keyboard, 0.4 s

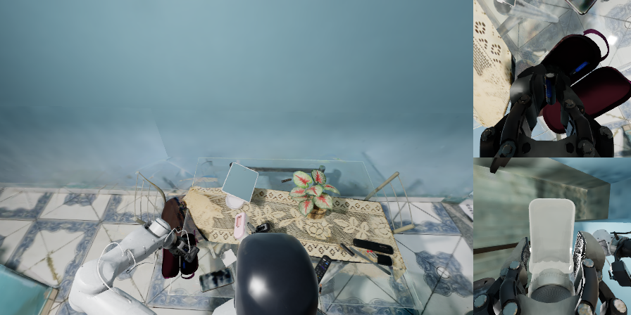R 2 1014 498, -56 -61 56, -74 67 -1, 58. L -272 1153 436, 37 93 1, -57 23 -79, 11. Camera 1281, -2 74 68, 100 3 0

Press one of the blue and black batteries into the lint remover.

R> x41 L> d49 r51 w34 k13 q36 j1 x11
